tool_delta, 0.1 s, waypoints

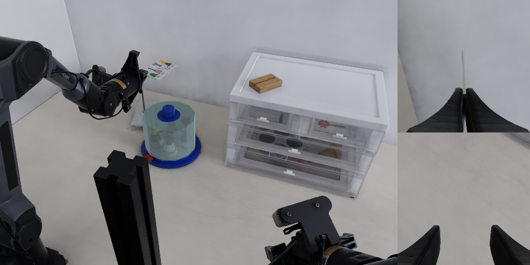R 145 507 322, -26 70 66, 93 1 36, 45. L -158 453 831, 30 18 94, 23 -97 11, 2. Camera 657, 0 62 78, 100 0 0

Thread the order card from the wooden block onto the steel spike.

R500500500499499500501 L541445514512504477498
